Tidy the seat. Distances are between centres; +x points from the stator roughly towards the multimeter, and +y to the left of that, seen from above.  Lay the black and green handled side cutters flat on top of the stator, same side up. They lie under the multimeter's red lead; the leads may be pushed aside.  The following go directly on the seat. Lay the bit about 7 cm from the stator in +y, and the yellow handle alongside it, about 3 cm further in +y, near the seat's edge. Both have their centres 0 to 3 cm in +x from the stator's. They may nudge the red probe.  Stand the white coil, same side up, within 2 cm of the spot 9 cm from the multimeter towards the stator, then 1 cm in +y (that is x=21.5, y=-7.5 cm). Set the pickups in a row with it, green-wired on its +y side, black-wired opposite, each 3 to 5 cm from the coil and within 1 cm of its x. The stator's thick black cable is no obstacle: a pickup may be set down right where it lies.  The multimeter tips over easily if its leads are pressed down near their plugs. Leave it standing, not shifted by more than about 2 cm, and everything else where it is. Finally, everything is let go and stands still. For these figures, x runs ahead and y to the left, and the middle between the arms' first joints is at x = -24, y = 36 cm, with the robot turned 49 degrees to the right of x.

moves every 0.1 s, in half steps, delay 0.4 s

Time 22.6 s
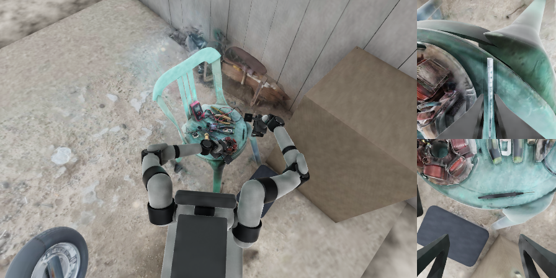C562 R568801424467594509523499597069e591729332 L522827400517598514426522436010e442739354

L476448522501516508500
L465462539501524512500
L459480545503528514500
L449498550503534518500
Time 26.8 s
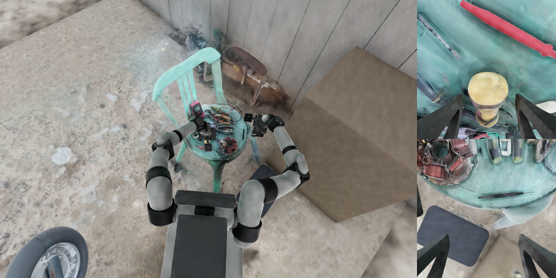C562 R568801424467594509523499597069e591729332 L502827424499599515400500491053e455732360

hold
hold
hold
hold
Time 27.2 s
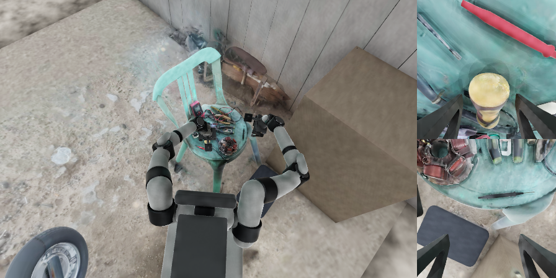C562 R568801424467594509523499597069e591729332 L502827424499599515400500491053e456733360

hold
L500500500500500500495
L500500500500500500495
L500500500500498500490
L500500500500498500490
L500500500500500500490
L500500498498500500490
L500498500500500500490
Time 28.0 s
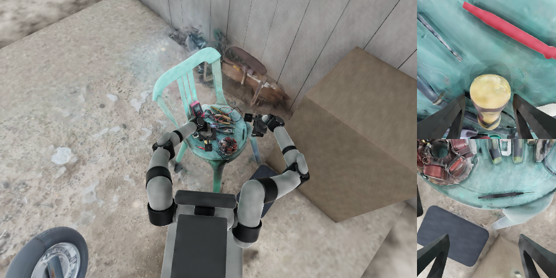C562 R568801424467594509523499597069e591729332 L502827424499599515400500492047e456733360

L500500500500500500490
L500500500500500500495
L500500500500500500495
L500484500500500500495
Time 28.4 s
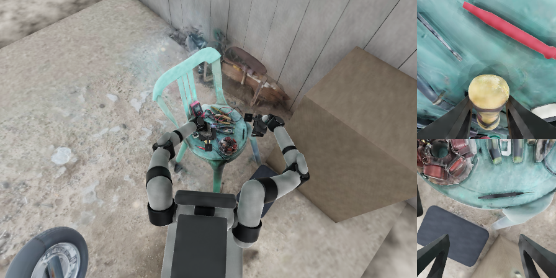C562 R568801424467594509523499597069e591729332 L502827424499599514400501491033e456733360

L500466502500500500505
L507462489500488500500
L503464482500476502500
L504482470500470502500
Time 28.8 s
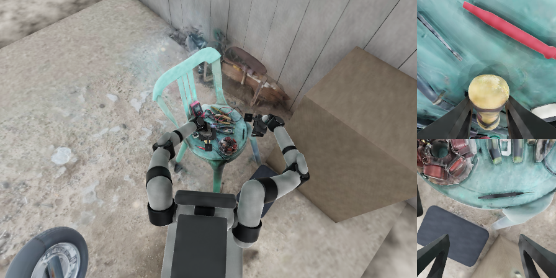C562 R568801424467594509523499597069e591729332 L502827424500599514400501491033e455732360

L502494468500468502500
L507498457498462502500
L514498447496454502500
L519500436496450500500
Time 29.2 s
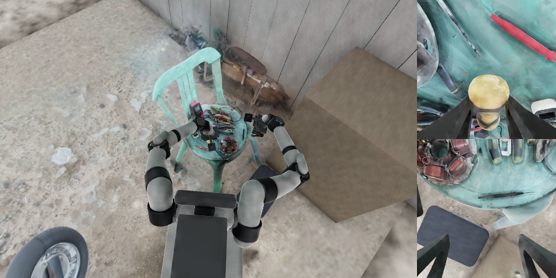C562 R568801424467594509523499597069e591729332 L506821420499599514402502479033e450730359

L521504432496448500500
L516506439494454502500
L516504445494462500500
L517502453496466500500
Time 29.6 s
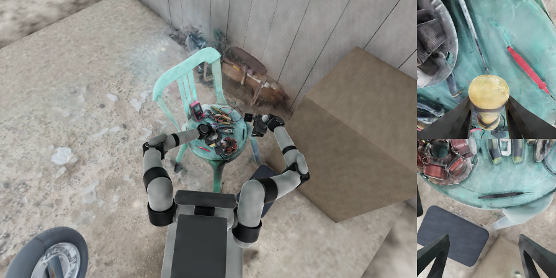C562 R568801424467594509523499597069e591729332 L510819412495599514413503450033e445731357

L522504450496470500500
L517516457494476500500
L515524463494480500500
L506526473496488500500
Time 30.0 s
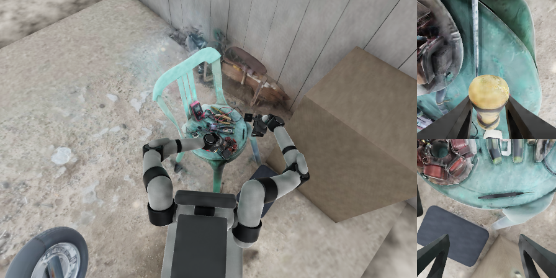C562 R568801424467594509523499597069e591729332 L512820405491599512430502429033e445734356

L505524482
L495520492
L498516496
L502510496
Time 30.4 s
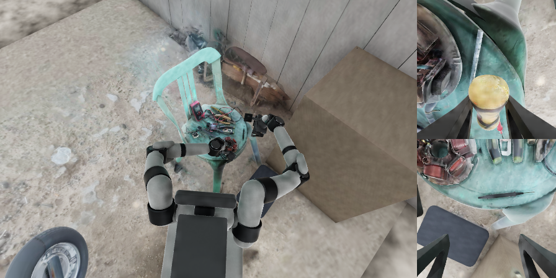C562 R568801424467594509523499597069e591729332 L516823398490599509442502418033e448737356

L502504496
hold
hold
hold
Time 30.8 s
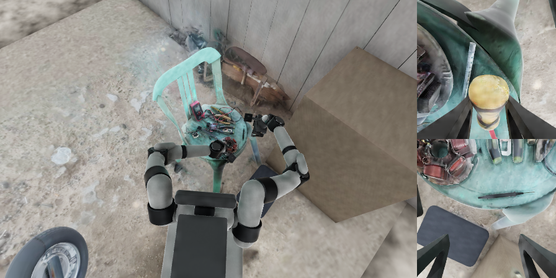C562 R568801424467594509523499597069e591729332 L516826397490599508443501418033e449739356

hold
hold
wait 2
R500500500500500500496 L498500500500500500514
L498500500500500500511
